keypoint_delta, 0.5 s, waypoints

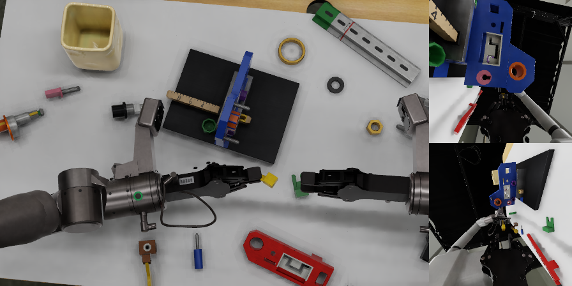R 136 949 140, -99 14 9, 12 98 -17, 25. L 61 963 153, 99 -7 15, -10 -98 17, 4. Camera 1087, 0 98 20, 100 0 0

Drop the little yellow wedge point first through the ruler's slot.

R456512504501490500499499498 L501500500499505500499496502
